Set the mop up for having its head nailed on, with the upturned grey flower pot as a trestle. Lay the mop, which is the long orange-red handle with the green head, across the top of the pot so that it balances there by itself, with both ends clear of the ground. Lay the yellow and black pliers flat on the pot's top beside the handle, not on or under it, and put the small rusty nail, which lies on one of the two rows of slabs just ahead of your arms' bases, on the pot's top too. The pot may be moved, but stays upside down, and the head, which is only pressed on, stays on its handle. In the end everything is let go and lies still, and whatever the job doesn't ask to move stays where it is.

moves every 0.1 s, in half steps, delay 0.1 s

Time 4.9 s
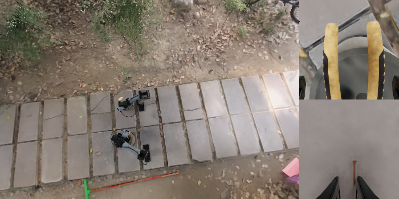C575 R415970338463590478445498584020 L430926254507594534591508459099

R506500503
R500498502500502498488 L502504498500500500460
R496498501500502498488 L502504498500500500460
R488496503502504502504 L502508498498500498460
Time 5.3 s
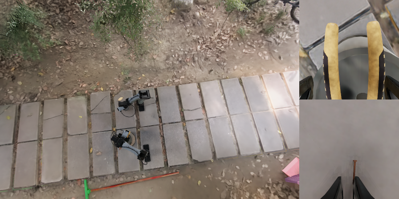C575 R415970338464591478445498584007 L430926254507594534591508459060

R479496504501506504511 L502512498498498498461
R477500503501506504509 L502516498499498496489
R477504503501506504500 L504520497497498496508
R479508504501506504500 L502520498497498496529
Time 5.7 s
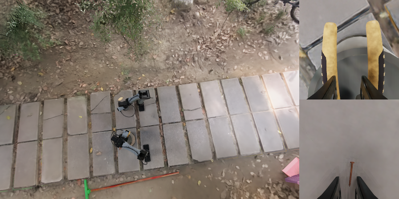C575 R414970338463590478445498584020 L430927254508594534591507459039

R485510504501506504500 L502522498497498496520
R489510505502506502500 L502524496497498494530
R493510507502506500500 L513530492493498489520
R495510507 L520536488492498485526
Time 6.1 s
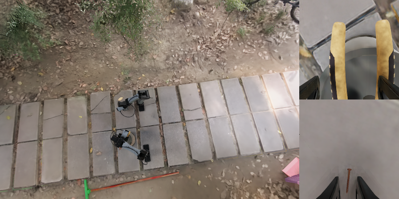C575 R413970338462590478446498584020 L427926256502593537590514459077

R497510508 L528542485489498478516
R497510508 L534546482487498474515
R499510506 L541550479484498470507
R501510506 L543552477484498470500
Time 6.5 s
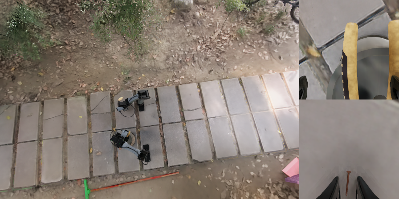C575 R412970337461589478446498584020 L425925257498592539590519460097

R503510506 L547552478484498468500
R505510507502502498480 L547552478484498468460
R505510507502502498480 L547552478482498468460
R505510509504502497493 L534546482485498474460
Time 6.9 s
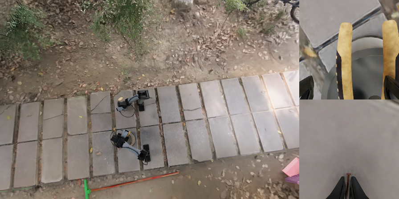C575 R411970337460589477447498585004 L428926255503593537590514459069

R507510509 L518540488488498482460
R507510509 L511538491490498487460
R507510509 L515536490488498484469
R507510509 L528538483487498478485
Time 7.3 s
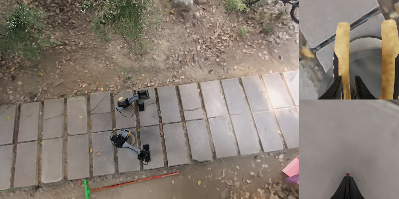C575 R411970337460589477447498585002 L426927256500592539590517460002

R507510509 L539538479483498474500
R507510509 L539538479483500474500
R507510509 L539538479483500474500
R507510509 L539538479483500474500
R507500509 L539532479485500474500
R507490509 L539526479485500476500
R509464507 L539512479485500478500
R510440503504500497499 L539498479486498480500
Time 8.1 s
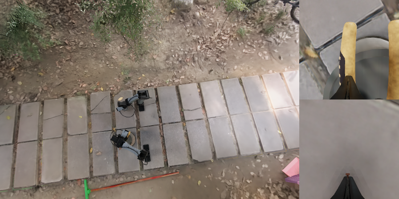C575 R412970337461589478447498585002 L426927257500592539590517460000

R514404486500490500499 L539482479488498482500
R513376463497482506499 L541466479490496487500
R525362441495470505499 L536460484493488493500
R541360428494462501499 L515450496499478506500
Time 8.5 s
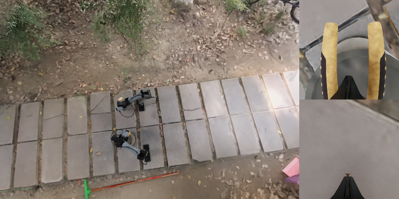C575 R413954334461589476441496581002 L432926254511594533592504460000

R551360426494458499499 L512458501501464508500
R558360422494456497499 L516460502503454510500
R559368427492456497499 L516464502503452510500
R557380432492458497499 L512472503503450510500
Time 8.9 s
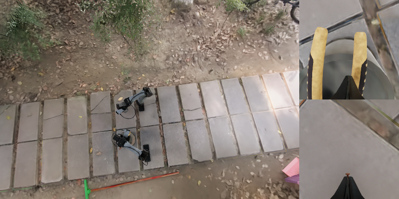C575 R418932320464587466425495566002 L438924254509594532597499475000

R548412453495468495499 L497476506504458513500
R541436465497474496499 L489478507504464515500
R528460481497484496499 L479476506508476517500
R520472488496488498499 L475474507508484519500
